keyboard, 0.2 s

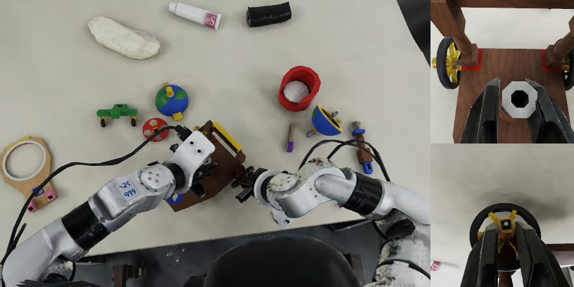R 66 635 173, -34 87 36, -75 -2 -66, 14. L -9 599 204, 57 65 51, 67 0 -74, 20. Camera 686, 0 93 37, 100 0 0

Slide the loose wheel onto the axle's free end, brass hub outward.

R> a1 w2 x14 L> x20
